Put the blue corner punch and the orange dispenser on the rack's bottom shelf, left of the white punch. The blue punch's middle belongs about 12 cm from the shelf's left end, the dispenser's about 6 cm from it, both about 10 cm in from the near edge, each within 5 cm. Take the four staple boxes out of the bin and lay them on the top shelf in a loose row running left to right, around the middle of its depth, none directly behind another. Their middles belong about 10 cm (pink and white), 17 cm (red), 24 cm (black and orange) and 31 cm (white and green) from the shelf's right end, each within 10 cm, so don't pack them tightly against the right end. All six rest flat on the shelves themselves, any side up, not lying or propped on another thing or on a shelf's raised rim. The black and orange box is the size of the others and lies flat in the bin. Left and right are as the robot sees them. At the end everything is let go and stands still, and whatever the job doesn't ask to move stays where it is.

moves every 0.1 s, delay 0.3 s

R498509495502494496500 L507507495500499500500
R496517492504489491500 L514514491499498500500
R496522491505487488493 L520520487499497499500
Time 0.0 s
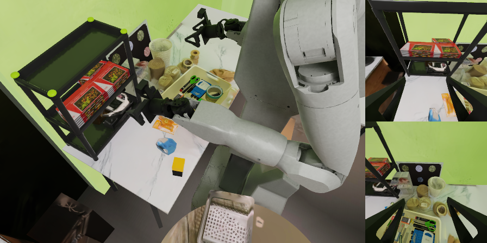C555 R507668497417539539542500591089e649655426 L455668389418537543545498589089e601654323

R497523494505487488493 L521522486499496499500
R494520492505486489494 L520522487499496499500e518487485
R494521493506486488500 L520522487499496499500e515487482
R494521494506486488495 L521522489499498499500
R494520494506486489500 L521522487499498499500
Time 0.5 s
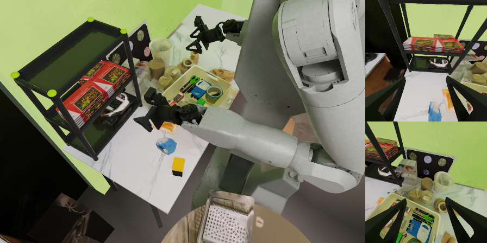C555 R506679490418552522520490598082e652654440 L462675382415538537539499592089e609650321

R494520495506486489494 L521521487499497498495
R494521495506486489500 L521521487499497498495
R494520496506487489495 L520521488499496499500e512487487
R494519497506487489500 L520522487499496499500e510487484
R493519496506486490495 L521522489499498499500
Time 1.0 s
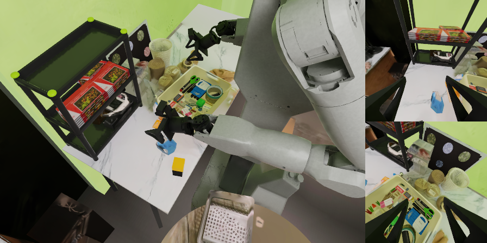C555 R504689484425566507493482598074e652653459 L471684377414539533536499593086e616644316

R492519498506486490500 L521520487499498499500
R493519499506487489494 L521520487499497499500
R492518500507487490500 L521521487499497499500
R491517500507487490495 L521522487499496499494e507490488
R491517500506487490500 L520521487499496499494e504490486
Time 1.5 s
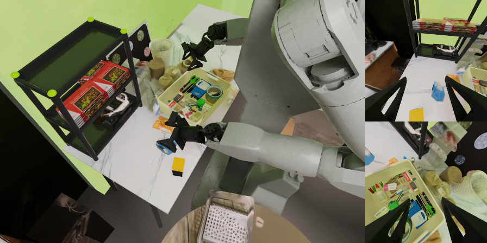C555 R503702476442581493461480590064e643650480 L482694371413541528530499595084e623638313

R489516500506487490495e467498523 L520520488499498499500
R488516501507487491500e466499519 L520520488499498499500
R488517499506487491495 L520520488499497499500
R489518496505486490500 L521521487499497499500e504492492
R488519501505490494500 L520521488500497499500e502493490
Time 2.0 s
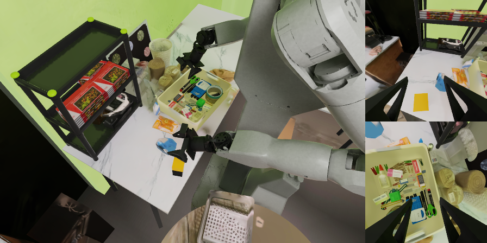C555 R503712472460591488438483576057e631648493 L489703364412542522524500597079e626634310

R486520507505494497500 L520521489500498499500
R489512505503497499500e487507493 L511513491
R493512501e493509488 L507514495499498499500
R495514492 L504516497
R497516497 L503515497e491505491
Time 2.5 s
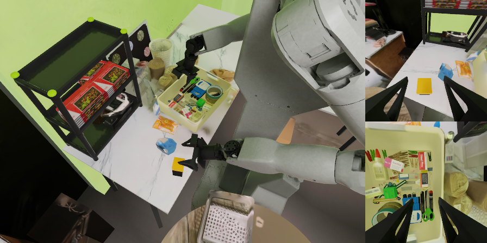C555 R500723471476596489424488563053e618648498 L499712359412543517519500598079e629630309

R498511500 L502510498e491503489
R497505500 L499507500
R497501501 L497508500
R497501500 L496508501
R497500500e500505491 L497507502
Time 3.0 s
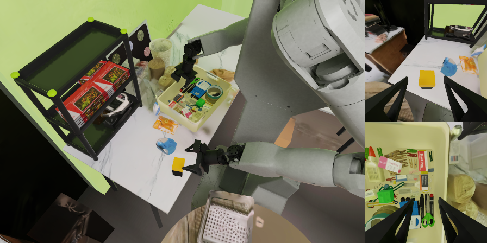C555 R499728470476596488423489563053e616651494 L502719357412545515517501599079e628631307

R497500500e500506490 L497507502
R500502497 L498507501e492505495
L498505501e492504494
R499500502 L497502500
hold
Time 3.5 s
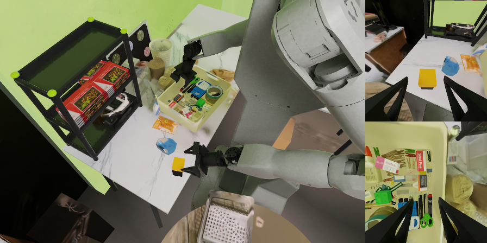C555 R498728470475596489423487563053e616652492 L501723357412545515517501599079e626633307

hold
hold
hold
R500508500 L497508503
R499514499 L494517505500502500500
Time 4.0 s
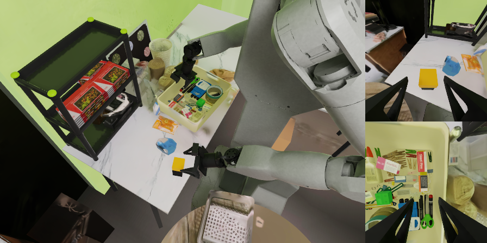C555 R498728469475596488423488562053e616652492 L500724356412544515517501598079e624634307

R498519497 L492523506
R497519497 L491522505
R497519497 L491522503
R497518498 L493523504
R497518497 L493523503
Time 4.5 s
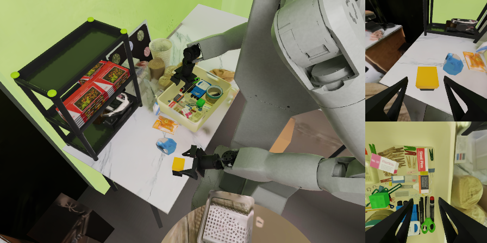C555 R498734469476596488423488562053e615653490 L498731357412545516518501598079e620638308

R496518497e493508485 L493523504
R495518497e493507485 L494519503
R496517493 L495515503
R497514497 L497508503500500500463
R497511499 L499504503500500500463
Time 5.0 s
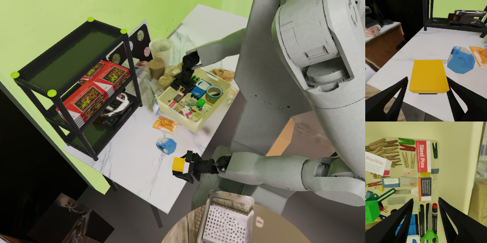C555 R497744469476596489422488562053e613656485 L495742358412544516519502598079e614644311

R497506500500500500467 L500500503501501500478e497501496
R497503501501500500467 L501500502500501500492e498500495
R498500502501500500482 L502501502500500500492
R499499502501500500489 L499501500500500500492
R500487502501500500490 L500489500
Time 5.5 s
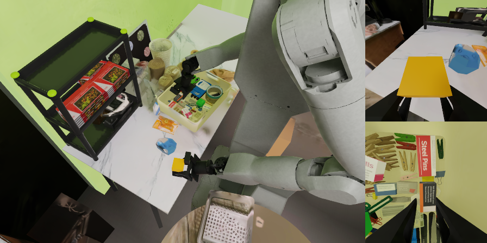C555 R497750467477596488423489562035e611658481 L494745359412544516519501598050e611646312

R501475503500500500490 L500476500
R502465503 L501465501
R504464506 L502463499
R504463508 L503463498
R505464505 L501461498
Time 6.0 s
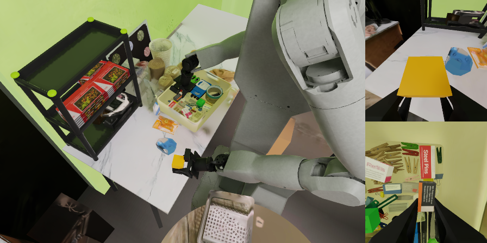C555 R497742466476596487422489561032e613656484 L494738361412544518519500598050e614643310

R503478503e508498503 L500475497
R501492502e504501497 L500490498
L501500498
R501501495 L500500499
R500500496
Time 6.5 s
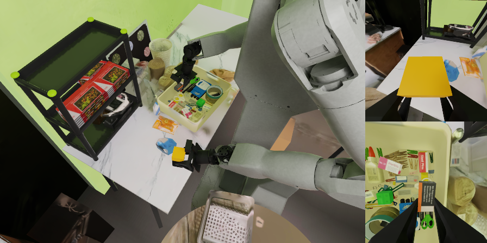C555 R498728471475596489423487562032e617653489 L494724361412544518520499598050e619638306

R499499499
hold
hold
hold
R491489493498499501490 L492500503500501502490
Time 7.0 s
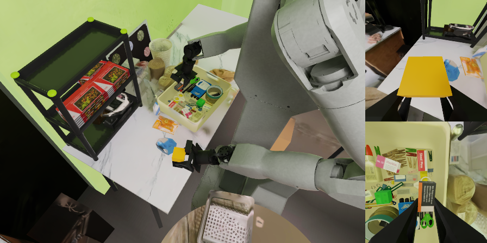C555 R498729470476596489422488562032e616654489 L494724360412544518519500598050e618638306

R484478486497498502490 L483500505501501503490
R482476484496498503490 L480499507501501503490
R477472485496498504490 L480497507501501503490
R479473484496498502490 L480497507501502503490
R478471485496498502490e485505492 L480498506501502503490
R482477490497499503490e489506490 L486499504
R482478486497499503490 L485498504501501503490
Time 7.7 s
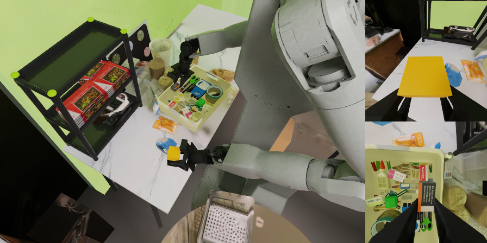C555 R492719462474595481421491560032e613654488 L487725363411541519521500598050e614642307

R482477485496498502490 L484499506501501503490
R479472484496497503490 L481500506501501503490
R482477489497498503490 L484497506501501503490
R482476488497498503490e486505490 L485497505501501503490
R482475486496498502490e484505487 L483498505501501503490
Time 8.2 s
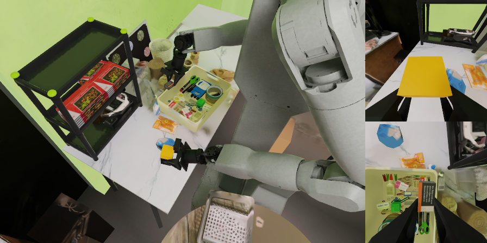C555 R484709454473592474419492558032e607656485 L480726364410538521523500597050e609646308

R477472483496499503490 L481499506501502503490
R484480486497498502490 L484498505
R483477487497498503490 L484497504
R482474486496498503490 L483498505501501502490
R479471483495498503490e479503487 L481499507502501503490
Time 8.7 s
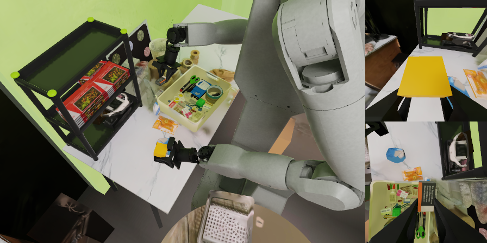C555 R475697448470589467418493556032e599658481 L473725367409534523525500597050e604649309

R483478488497499502490e484504486 L485499505501501503490
R483478485497499503490 L485498505
R482475484496498502490 L484499505501501503490
R479471485496497503490 L482499506501502503490
R482477491497498503490 L485498505
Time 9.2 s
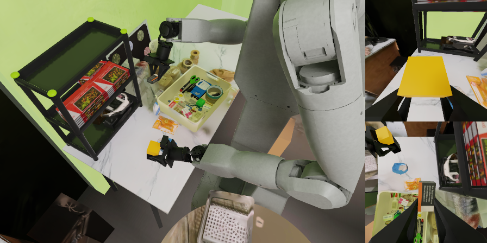C555 R468687439468586460416494554032e591658477 L466725369408531524526500597050e598652311

R483478488498499502490e481500487 L485497505501501502490
R482475486498499501490e478500485 L484498506501501503490
R478471482498498502490 L481499507501501503490
R483477487 L485498505
R483477490 L485497506501501503490
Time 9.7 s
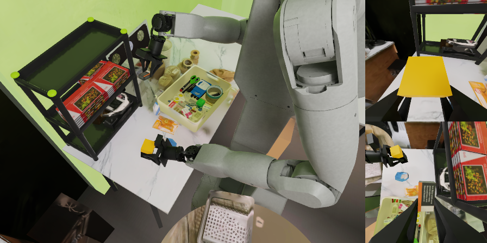C555 R461677435467583455415494552032e583658474 L460725371408528526528500596050e593655312

R482475487502500500490 L484498506501502503490
R479472484503499500490e469491492 L481499507501502503490
R482476489e476494491 L485497505
R483476486502499501490 L485497506502501502490
R483475486503499500490 L484498507502501502490
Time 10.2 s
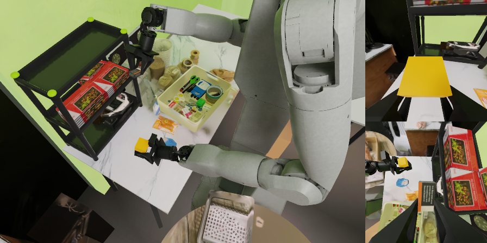C555 R452665427468584455414494550031e571655471 L452726373407524528529501596050e587658315

R479472487504499500490 L482499507501501503490
R482476491503500501490 L486497506501501503490
R482475490503500502490 L485497506501502503490
R481475488503499500490 L484498506501502503490
R480473484504499499490 L481499506
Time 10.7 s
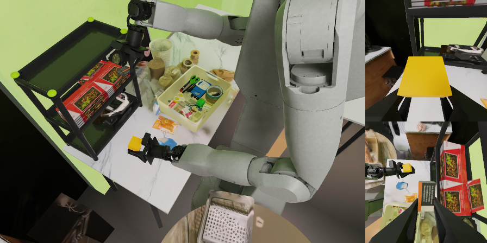C555 R445655421469585457413492548031e559651469 L445725375407521529530500595050e581660317

R483477489e476487493 L485497506
R482472490503499502490e475484494 L485496507501501503490
R480474488503499500490 L484498507501502503490
R478474486505500499490 L481499506501502503490
R482475493504500501490 L486497505
